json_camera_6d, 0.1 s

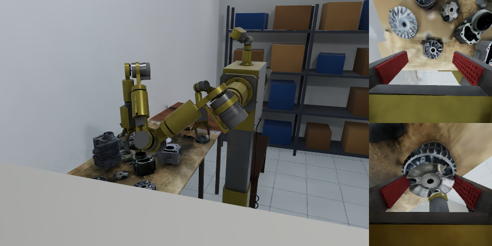R 127 98 1885, 11 99 -2, 96 -10 26, 79. L -236 108 1249, 0 94 35, 37 -33 87, 83. Camera 773, 0 -94 -34
{"right": {"position": [0.127, 0.098, 1.885], "rotation": [-0.256, 0.051, 0.965, 0.961, -0.096, 0.260], "gripper": 0.079}, "left": {"position": [-0.236, 0.108, 1.249], "rotation": [-0.930, -0.129, 0.344, 0.368, -0.326, 0.871], "gripper": 0.083}}

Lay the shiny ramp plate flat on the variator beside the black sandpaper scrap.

{"right": {"position": [0.127, 0.098, 1.885], "rotation": [-0.259, 0.051, 0.964, 0.960, -0.096, 0.263], "gripper": 0.068}, "left": {"position": [-0.236, 0.108, 1.249], "rotation": [-0.930, -0.128, 0.345, 0.368, -0.326, 0.871], "gripper": 0.083}}
